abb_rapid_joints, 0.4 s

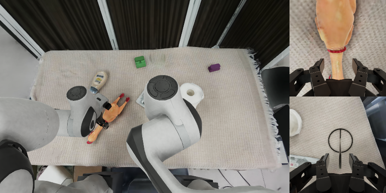R joints 21 -31 16 -158 10 127 98, 287 -38 239, 2 -1 -100, -92 40 -2, 42. L joints -10 -2 11 -167 2 160 -13, 317 253 53, -9 1 -100, -54 -84 4, 58. Camera 118 -14 888, 40 4 -92, 4 -100 -3
T_ROB_R: MoveAbsJ [21.0,-31.3,16.1,-157.7,9.6,127.4,97.8], vmax, fine, tool0;
T_ROB_R: g_MoveTo 42.1;
T_ROB_L: MoveAbsJ [-10.2,-1.6,10.7,-166.9,1.9,160.4,-13.1], vmax, fine, tool0;
T_ROB_L: g_MoveTo 58.0;

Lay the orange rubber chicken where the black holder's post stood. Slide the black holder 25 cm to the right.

T_ROB_R: MoveAbsJ [21.2,-29.3,16.4,-158.3,10.2,129.5,98.1], vmax, fine, tool0;
T_ROB_R: g_MoveTo 38.0;
T_ROB_L: MoveAbsJ [-9.7,5.6,9.2,-165.4,-3.8,165.8,-8.3], vmax, fine, tool0;
T_ROB_L: g_MoveTo 53.9;
